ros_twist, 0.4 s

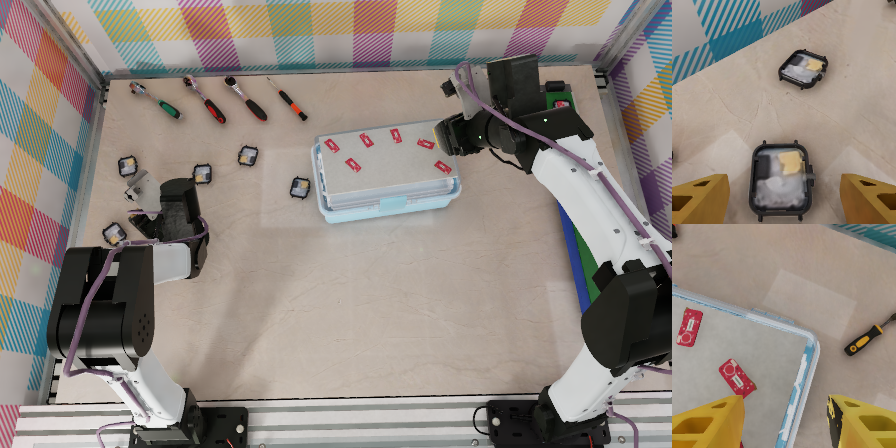R 480 -166 181, 54 29 -79, 44 -90 -2, 42. L 418 410 34, 61 63 -48, 72 -69 1, 55. Camera 28 38 902, 36 1 -93, -2 -100 -2

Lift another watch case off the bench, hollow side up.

right_twist: {linear: {x: -0.046, y: 0.248, z: 0.000}, angular: {x: -0.14, y: 0.19, z: 0.42}}
right_gripper: {position: 0.041}
left_twist: {linear: {x: 0.000, y: 0.000, z: 0.000}, angular: {x: 0.00, y: 0.00, z: 0.00}}
left_gripper: {position: 0.056}
